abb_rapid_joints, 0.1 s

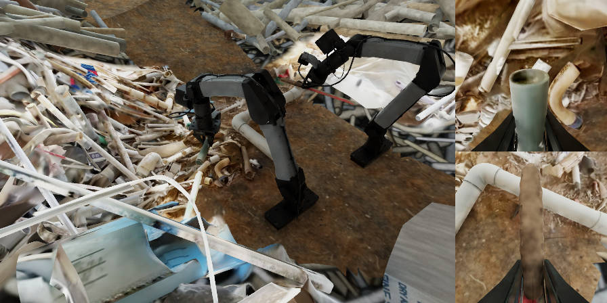R joints 15 71 63 -47 -5 -10, 310 -130 210, 53 24 -81, 44 -90 3, 21. L joints 15 115 96 -73 2 68, 361 320 104, -3 -6 -100, -79 -60 6, 26. Camera -353 774 859, 57 -44 -69, -61 -79 0
T_ROB_R: MoveAbsJ [15.2,71.1,62.9,-46.5,-5.4,-9.8], vmax, fine, tool0;
T_ROB_R: g_MoveTo 20.8;
T_ROB_L: MoveAbsJ [15.3,115.4,95.9,-73.3,2.5,67.9], vmax, fine, tool0;
T_ROB_L: g_MoveTo 26.3;

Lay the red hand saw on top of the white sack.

T_ROB_R: MoveAbsJ [2.9,68.2,65.1,-48.5,-2.4,-4.7], vmax, fine, tool0;
T_ROB_R: g_MoveTo 0.0;
T_ROB_L: MoveAbsJ [2.9,108.2,90.6,-71.4,1.0,38.7], vmax, fine, tool0;
T_ROB_L: g_MoveTo 0.0;
